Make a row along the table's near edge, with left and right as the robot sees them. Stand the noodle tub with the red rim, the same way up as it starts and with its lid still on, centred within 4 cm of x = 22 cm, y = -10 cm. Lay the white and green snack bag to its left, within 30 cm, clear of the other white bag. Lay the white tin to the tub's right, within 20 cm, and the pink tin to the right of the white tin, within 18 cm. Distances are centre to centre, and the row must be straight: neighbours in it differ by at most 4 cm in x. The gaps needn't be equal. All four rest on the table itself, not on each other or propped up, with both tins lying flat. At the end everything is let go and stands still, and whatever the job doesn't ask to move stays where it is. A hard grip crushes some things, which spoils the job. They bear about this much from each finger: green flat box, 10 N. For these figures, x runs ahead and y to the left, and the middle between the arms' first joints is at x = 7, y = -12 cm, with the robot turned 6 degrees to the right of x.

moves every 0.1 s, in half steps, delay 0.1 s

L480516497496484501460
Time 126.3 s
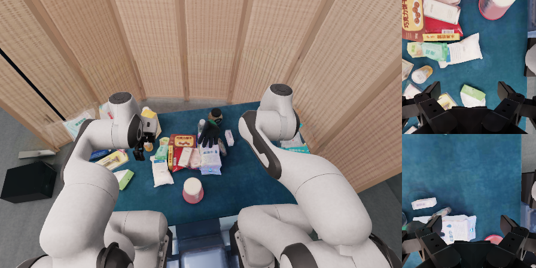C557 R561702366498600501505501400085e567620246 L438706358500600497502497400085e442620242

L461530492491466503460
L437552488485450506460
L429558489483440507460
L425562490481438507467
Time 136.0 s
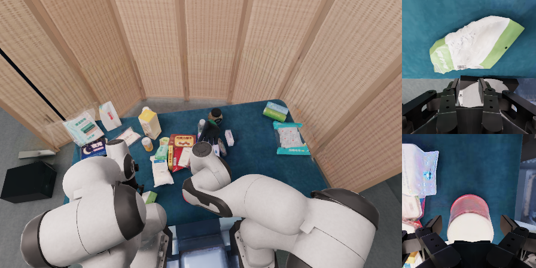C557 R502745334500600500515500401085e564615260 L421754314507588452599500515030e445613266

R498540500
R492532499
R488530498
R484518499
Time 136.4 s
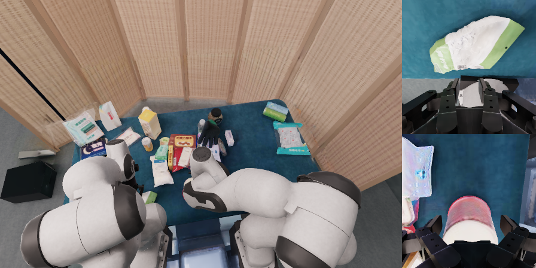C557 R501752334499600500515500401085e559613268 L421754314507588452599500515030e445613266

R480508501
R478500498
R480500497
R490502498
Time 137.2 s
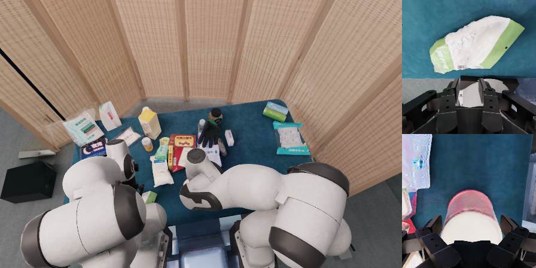C557 R496754334499600500515500401085e556613272 L421754314507588452599500515030e445613266

R500500500498500498460
R500502500498500500460
R502502500500500500460
R500480500500500500460
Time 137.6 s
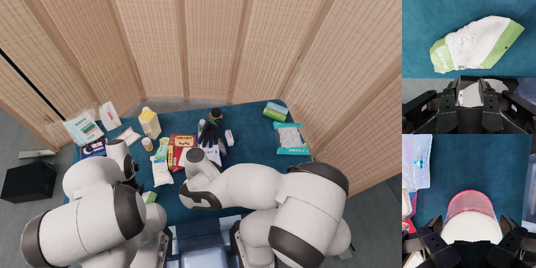C557 R496754334500600500515500401083e556613272 L421754314507588452599500515030e445613266

R500460500
R500462498
R499482496500498502460
R503504496498500500460
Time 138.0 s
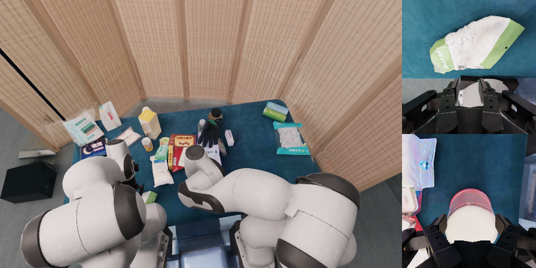C557 R496748334500600500515500401066e559614266 L421754314507588452599500515030e445613266

R500502502500500500460
R498498500500500500460
R502502498498500500460
R505504497498500500464
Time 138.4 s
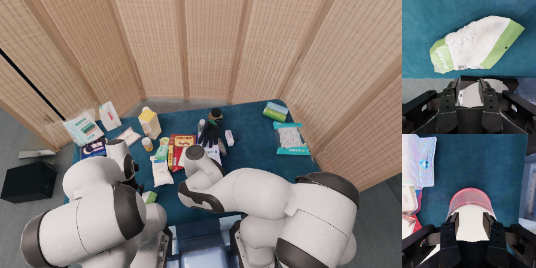C557 R495748334500600500515500401032e559614267 L421754314507588452599500515030e445613266

R505504495498500500473
R507502497500500500482
R507502495500500500491
R505500497
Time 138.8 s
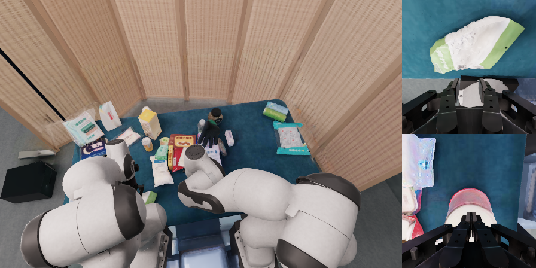C557 R496748334500600500515500401001e559614266 L421754314507588452599500515030e445613266

R505500497e495500505
R502500498e495498507
Re493500507
Re493500505
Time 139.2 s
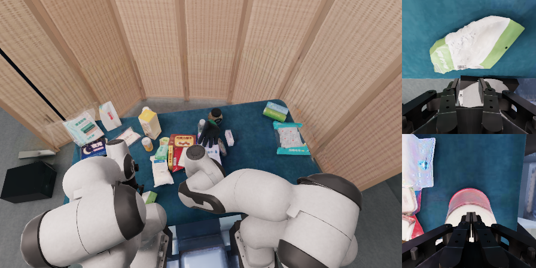C557 R496748334499600500515500401001e560614266 L421754314507588452599500515030e445613266

Re491500505
R504498499500500500540
R504496499500500500540
R506496499498500500540
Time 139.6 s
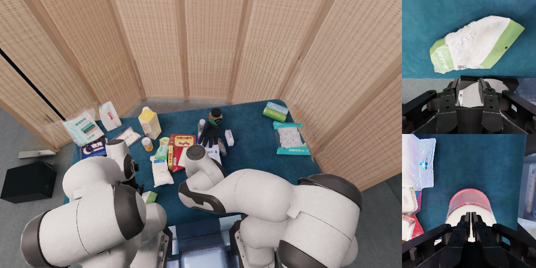C557 R496748334500600500515500401008e560614266 L421754314507588452599500515030e445613266

R504498501498500500540
R503496505500500500540
R506496503500500500540
R511496506502500502540
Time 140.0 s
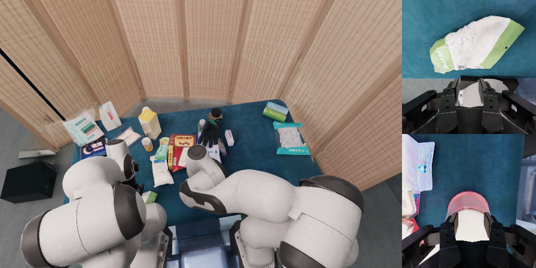C557 R498748333500600499515499401043e560614265 L421754314507588452599500515030e445613266

R513496506500500502538
R507512505500500502529
R502526502500500500520
R495534503500500502512
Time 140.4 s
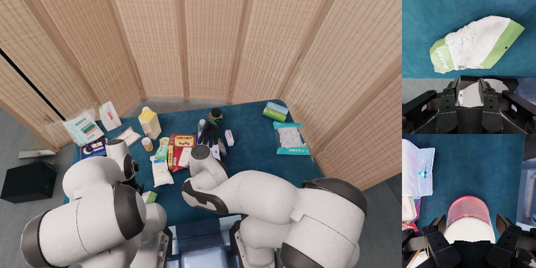C557 R501749334500600499515499401078e561614265 L421754314507588452599500515030e445613266

R493530505
R483514505
R475504502
R471496501
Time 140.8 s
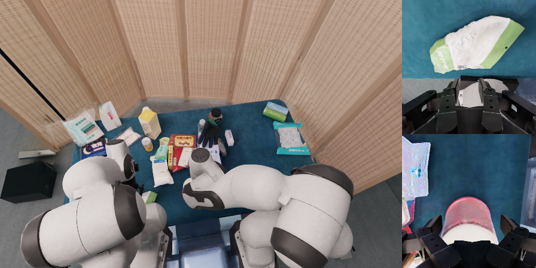C557 R500755333500600499515499401085e557613271 L421754314507588452599500515030e445613266

R476498500
R486500502
R491500503
R495498503
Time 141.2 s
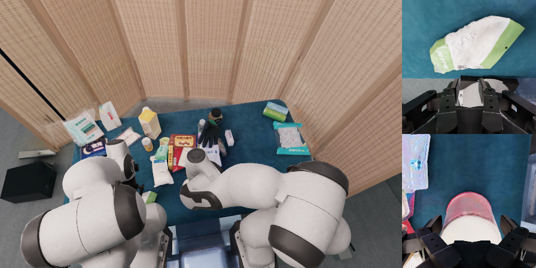C557 R497754333500600499515499401085e556613273 L421754314507588452599500515030e445613266

R495498503
R495498503
R497498504
hold
hold
